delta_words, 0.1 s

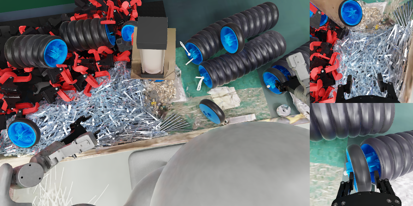R 536 821 323, 8 78 62, 89 -33 31, 42. L -222 737 120, 43 66 62, 47 42 -78, 53. Camera 944, 0 96 27, 100 0 0

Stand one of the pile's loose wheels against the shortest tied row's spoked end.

R left 3 up 6 near 3 tipaway 3 cw 5 tipright 5 open 6 L tipaway 0 open 1
